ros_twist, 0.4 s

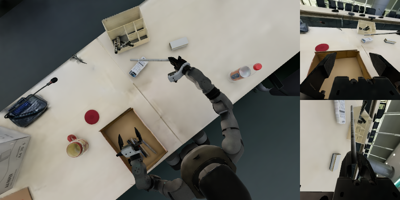R 476 -209 147, 87 10 -49, 47 13 87, 12. L 316 189 166, 91 -26 -33, -23 -97 13, 81. Camera 345 27 901, 4 -3 -100, -62 -79 0

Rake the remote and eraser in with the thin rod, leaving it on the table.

right_twist: {linear: {x: 0.001, y: 0.003, z: 0.000}, angular: {x: 0.00, y: -0.01, z: 0.01}}
right_gripper: {position: 0.000}
left_twist: {linear: {x: 0.001, y: 0.001, z: 0.000}, angular: {x: 0.00, y: 0.00, z: 0.00}}
left_gripper: {position: 0.082}
